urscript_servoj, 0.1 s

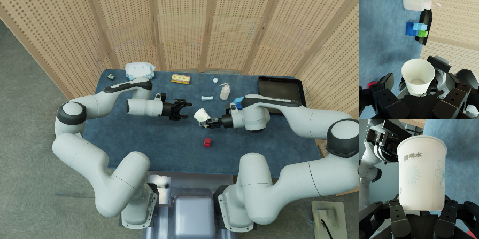R joints 92 -49 -107 -154 37 137 -105, 353 -75 150, -7 96 -26, 21 -24 -95, 50. L joints 62 75 -64 -121 158 210 157, 421 2 176, 10 -96 -27, 23 -24 94, 85. Camera -161 37 1158, 47 1 -88, 3 -100 0
servoj([1.6102, -0.8539, -1.8715, -2.6879, 0.6471, 2.3947, -1.8408]) # right
rq_move(106) # right
servoj([1.0857, 1.3175, -1.1093, -2.1148, 2.7640, 3.6593, 2.7335]) # left
rq_move(0) # left

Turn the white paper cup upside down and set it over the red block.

servoj([1.5239, -0.7748, -1.7883, -2.7566, 0.7100, 2.3993, -1.7207]) # right
servoj([1.1963, 1.1013, -1.1526, -2.2350, 2.7294, 3.5850, 2.6505]) # left
